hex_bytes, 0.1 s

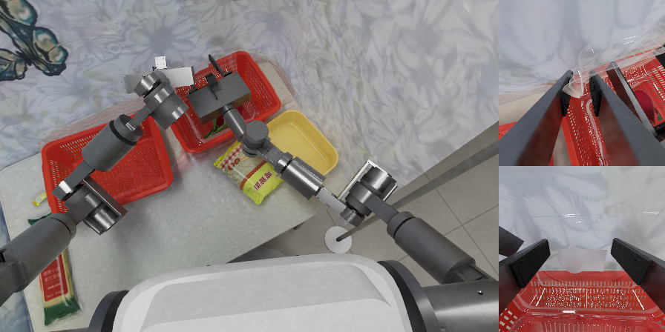R -154 822 637, -52 0 86, 86 0 52, 82. L -236 811 591, -9 77 63, 99 -1 15, 20. Camera 997, 0 93 36, 100 0 0

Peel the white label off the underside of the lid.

7E181480E7C47FB7FC1F5800800800800800800FFF
